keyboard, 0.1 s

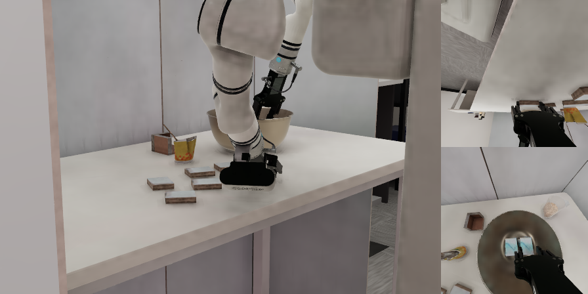R 109 244 1524, -26 91 31, 77 0 64, 46. L 79 309 1225, 18 56 81, -98 0 22, 61. Camera 326, 0 21 98, 100 0 0

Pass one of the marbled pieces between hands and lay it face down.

R> x1 L> a1 r6 i1 j1
